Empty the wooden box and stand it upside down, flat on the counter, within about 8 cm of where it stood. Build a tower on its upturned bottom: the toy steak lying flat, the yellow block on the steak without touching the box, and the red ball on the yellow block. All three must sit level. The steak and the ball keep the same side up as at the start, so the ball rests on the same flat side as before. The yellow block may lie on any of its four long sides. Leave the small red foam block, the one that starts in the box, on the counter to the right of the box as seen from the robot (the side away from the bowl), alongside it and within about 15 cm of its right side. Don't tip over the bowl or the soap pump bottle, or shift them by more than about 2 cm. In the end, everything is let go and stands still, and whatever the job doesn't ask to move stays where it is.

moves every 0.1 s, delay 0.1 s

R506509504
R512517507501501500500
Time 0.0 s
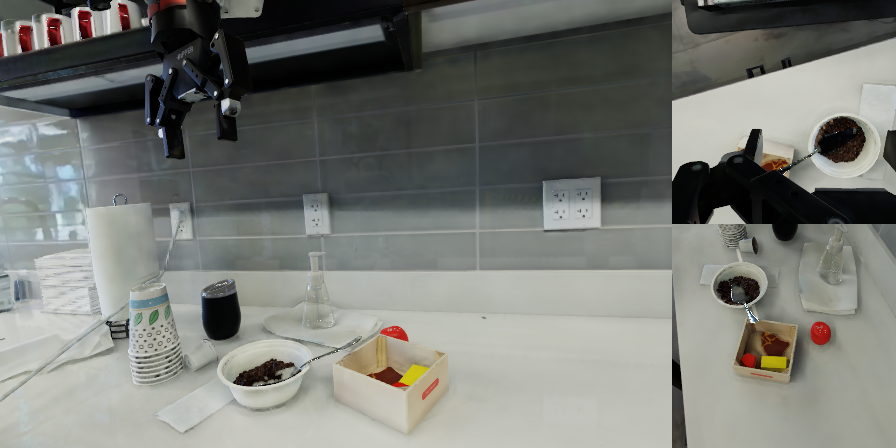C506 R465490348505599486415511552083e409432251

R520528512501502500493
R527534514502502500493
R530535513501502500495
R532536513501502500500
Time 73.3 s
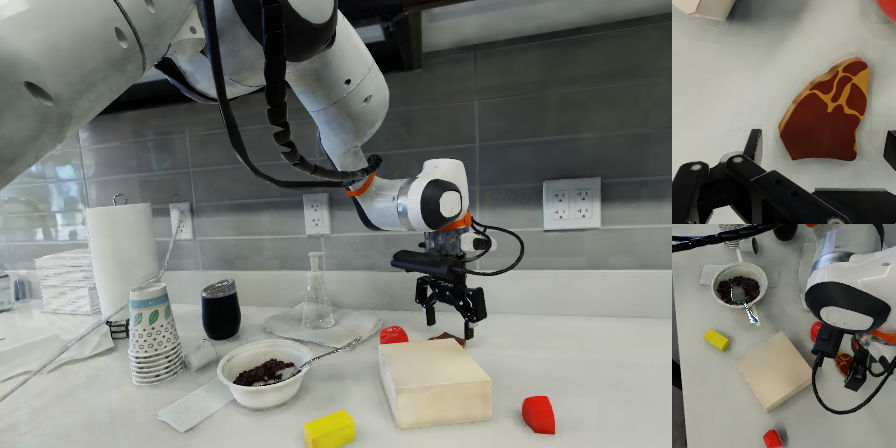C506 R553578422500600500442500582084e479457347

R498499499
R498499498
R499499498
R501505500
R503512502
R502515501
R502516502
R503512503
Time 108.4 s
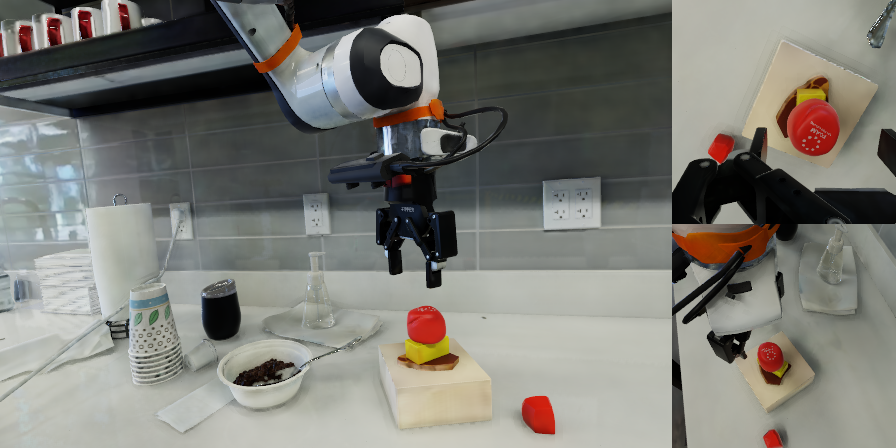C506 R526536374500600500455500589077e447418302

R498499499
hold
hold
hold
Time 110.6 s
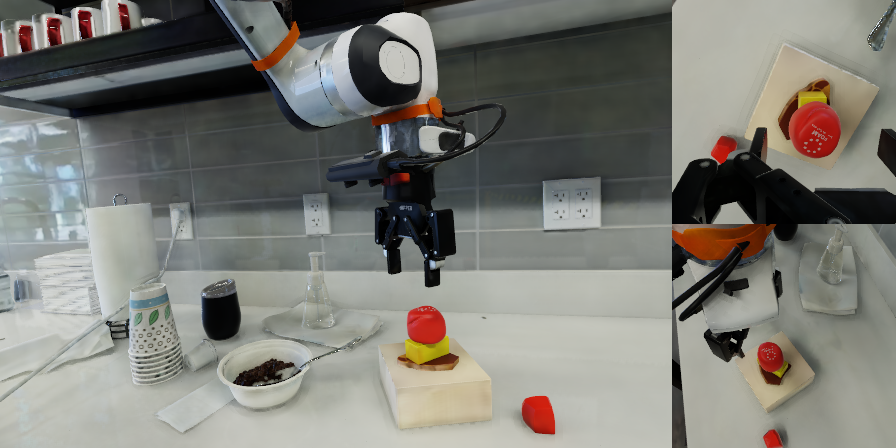C506 R526536374500600500455500590077e446418302

done
